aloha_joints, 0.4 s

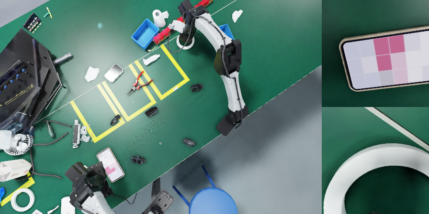R joints -20 144 130 -70 -4 -39, 483 -473 43, 12 4 -99, 34 -94 1, 0. L joints 1 96 79 -73 -5 -64, 295 329 136, -1 8 -100, 91 -42 -5, 97. Camera 240 18 1025, 9 -12 -99, -75 -66 1
[0.018, 1.674, 1.371, -1.281, -0.085, -1.121, 0.99, -0.344, 2.519, 2.268, -1.226, -0.073, -0.689, 0.00]

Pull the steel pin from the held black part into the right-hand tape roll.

[0.142, 1.581, 1.339, -1.281, -0.090, -1.096, 0.99, -0.347, 2.573, 2.304, -1.228, -0.056, -0.685, 0.00]
